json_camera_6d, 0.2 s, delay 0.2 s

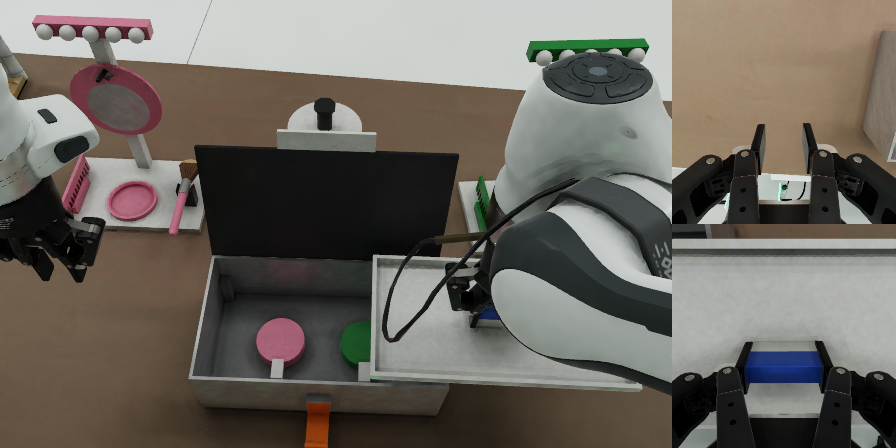R 185 108 660, 2 60 80, 100 3 -5, 51. L -308 52 646, -5 58 81, 100 7 1, 34. Camera 733, 1 -59 -81
{"right": {"position": [0.185, 0.108, 0.660], "rotation": [0.057, -0.797, 0.601, 0.998, 0.032, -0.053], "gripper": 0.051}, "left": {"position": [-0.308, 0.052, 0.646], "rotation": [0.047, -0.810, 0.585, 0.998, 0.066, 0.011], "gripper": 0.034}}

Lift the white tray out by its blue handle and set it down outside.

{"right": {"position": [0.251, 0.107, 0.656], "rotation": [0.036, -0.805, 0.593, 0.999, 0.035, -0.013], "gripper": 0.010}, "left": {"position": [-0.307, 0.057, 0.639], "rotation": [0.047, -0.807, 0.589, 0.999, 0.046, -0.015], "gripper": 0.034}}
